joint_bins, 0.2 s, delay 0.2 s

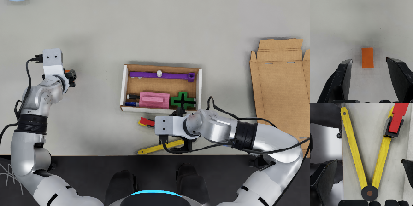R joints -76 -54 75 -25 57 53 31, 228 -34 67, -2 42 -91, 100 3 -1, 82. L joints -56 61 -39 29 -89 58 22, 396 277 74, 59 8 -80, 12 -99 -1, 43. Camera 60 6 938, 28 1 -96, 3 -100 0

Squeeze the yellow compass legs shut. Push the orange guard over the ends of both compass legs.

134 134 133 134 121 123 125 255 154 124 128 119 146 88 122 122
